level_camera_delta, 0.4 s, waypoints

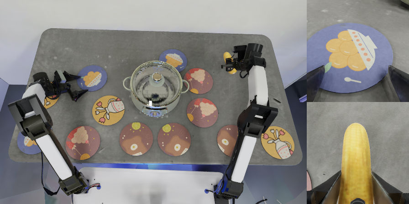R 433 869 585, -8 83 55, 99 1 14, 37. L -337 927 488, 75 46 47, 54 -1 -84, 88. Camera 944, 3 92 39, 100 -3 0

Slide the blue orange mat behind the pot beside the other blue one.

R500500500500500500493 L501510501502501497500
